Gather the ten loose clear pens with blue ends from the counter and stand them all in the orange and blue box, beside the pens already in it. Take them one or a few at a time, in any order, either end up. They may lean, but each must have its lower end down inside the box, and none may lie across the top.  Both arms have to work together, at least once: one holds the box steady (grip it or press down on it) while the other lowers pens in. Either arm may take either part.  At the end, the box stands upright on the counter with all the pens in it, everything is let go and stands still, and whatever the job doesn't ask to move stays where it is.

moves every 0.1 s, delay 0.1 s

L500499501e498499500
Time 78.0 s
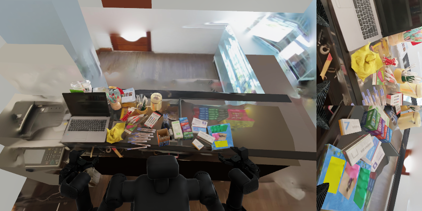C556 R612777343470559575592497539094e601789246 L390779338525559576594504466095e405790242

L499498503499502502500e493495501
L499496505498504504500e486490501
L499494508497506505500e480484502
L499492511497508506500e474479504
L500490514496510508500e470473506
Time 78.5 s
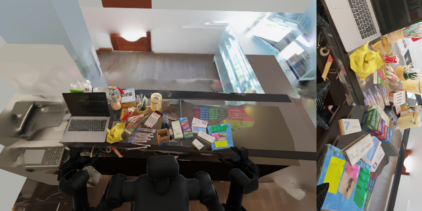C556 R612777343470559575592497539094e601789246 L390776341527562573591508459095e399785243

L501488517495511509500e466467509
L504487520495513510500e464461513
L508486522494514510500e465457517
L512486523493515510500e466452523
L518487526493516511500e470449527
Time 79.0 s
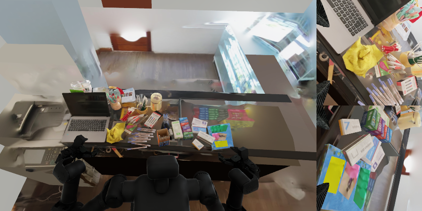C556 R612777343470559575592497539094e601789246 L393770351532573561577518439095e383767250

L523489527493516510500e474447532
L530490526492517510500e480446536
L535492526492517509500e486445541
L541496525492517508500e492447544
L544499523492516508500e499450546
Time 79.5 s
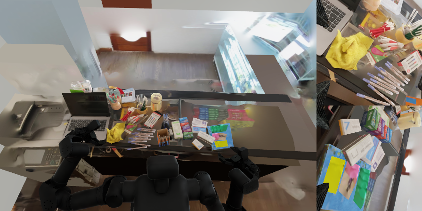C556 R612777343470559575592497539094e601789246 L409764364534585541551520417095e372740268

L548501521492516507500e505453549
L552504517492516506500e511458549
L552507514492515505500e516461547
L552508511493514504500e520466545
L550509507493513504500e522472542
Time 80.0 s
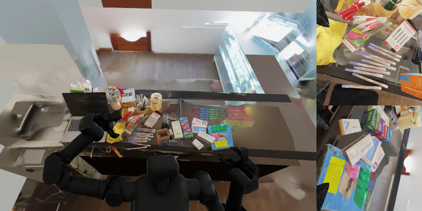C556 R612777343470559575592497539094e601789246 L435765373533592519524511404095e376718291

L547512503493511503500e524477538
L543511501494510502500e523481533
L537511499495508502500e521486527
L530510498496506502500e518490522
L522507498497505501500e514493516
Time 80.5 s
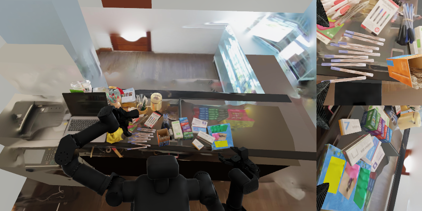C556 R612777343470559575592497539094e601789246 L457770374531595504506502400095e387707308

L513503500499503500500e508496509
L505502500e503499504
hold
hold
hold
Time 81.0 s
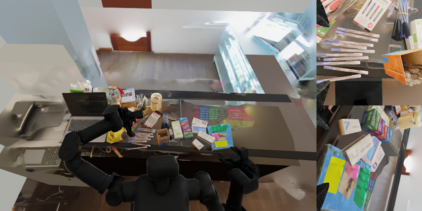C556 R612777343470559575592497539094e601789247 L462771373531595501502500400095e390706312

hold
R497500503500499500500e500501502
R489501510501496502500e502502508
R477501519502491504500e503505516
R466500528503486505500e504506525
R455498535504482505500e506506533
R445497538504480505500e506506539
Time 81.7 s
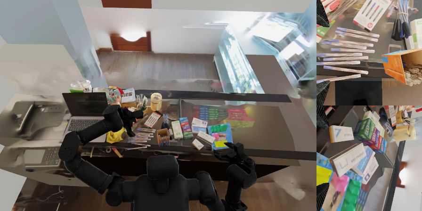C556 R601777351456555571585500552094e602791254 L462771373531595501502500400095e390706312

R437495537504477505500e506504543
R430492534504475505500e507501546
R428491530503475503500e506498548
R426491524503474501500e506494549
R427492517503474500500e505491547
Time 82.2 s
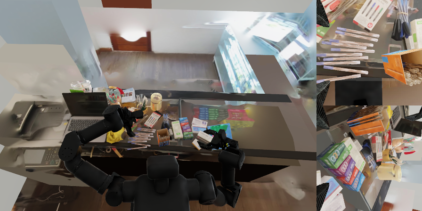C556 R567776368427547549557503582094e605791274 L462771373531595501502500400095e390706312

R432495510502476499500e504489544
R438497505501478498500e504487541
R446500501500480497500e504485537
R455503498500483496500e503485532
R463504496499486496500e503486526
